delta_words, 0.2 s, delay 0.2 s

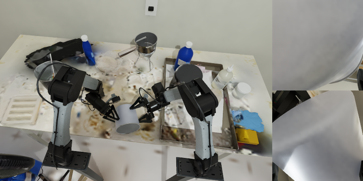R 13 806 388, -90 23 -36, 37 85 -38, 97. L -90 811 362, 76 34 -56, 20 -94 -29, 98. Camera 888, 2 83 56, 100 -2 0

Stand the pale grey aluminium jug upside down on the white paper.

R right 35 up 61 near 4 tipaway 14 cw 1 tipright 1 open 1 L right 67 up 60 away 28 tipaway 17 cw 1 tipright 7
